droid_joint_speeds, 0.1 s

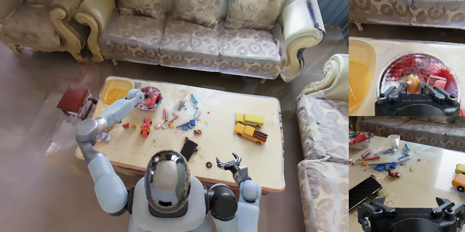R joints -113 77 72 137 20 -32 -38, 302 -327 153, 79 22 -57, 27 -96 0, 103. L joints -23 -57 67 -66 -117 31 -35, 756 191 127, 60 -5 -80, -7 -100 0, 25. Camera -114 -12 1373, 49 -1 -87, 0 -100 1

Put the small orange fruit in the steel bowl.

[0.00, 0.00, 0.00, 0.00, 0.00, 0.00, 0.00, 0.00, 0.17, -0.40, 0.10, 0.85, 0.24, 0.00, 0.58, 0.81]
